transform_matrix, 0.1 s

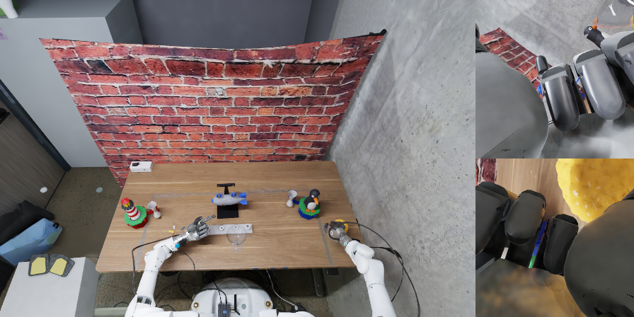R 485 -591 76, 56 -66 -50, -76 -65 1, 91, tips -81 -112 228, -76 -226 226, -30 -140 134, -6 -137 140, 10 -146 127. L 497 114 206, -11 -62 78, 36 -75 -55, 68, tips -69 132 220, -69 214 220, -28 154 120, -7 157 116, 12 162 110. Camera -71 -41 1339, 65 0 -76, -2 -100 -1
right matrix: 0.332 -0.758 0.561 0.485 -0.377 -0.652 -0.658 -0.591 0.864 0.007 -0.503 0.076; gripper: 0.091; thumb: -0.081 -0.112 0.228; index: -0.076 -0.226 0.226; middle: -0.030 -0.140 0.134; ring: -0.006 -0.137 0.140; little: 0.010 -0.146 0.127
left matrix: -0.925 0.363 -0.113 0.497 -0.219 -0.752 -0.622 0.114 -0.311 -0.550 0.775 0.206; gripper: 0.068; thumb: -0.069 0.132 0.220; index: -0.069 0.214 0.220; middle: -0.028 0.154 0.120; ring: -0.007 0.157 0.116; little: 0.012 0.162 0.110

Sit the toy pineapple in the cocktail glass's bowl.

right matrix: 0.332 -0.758 0.561 0.491 -0.377 -0.652 -0.658 -0.601 0.865 0.007 -0.503 0.069; gripper: 0.093; thumb: -0.081 -0.113 0.228; middle: -0.030 -0.139 0.134
left matrix: -0.925 0.363 -0.114 0.497 -0.219 -0.752 -0.622 0.114 -0.311 -0.550 0.775 0.206; gripper: 0.071; thumb: -0.068 0.133 0.220; index: -0.068 0.213 0.220; middle: -0.028 0.153 0.120
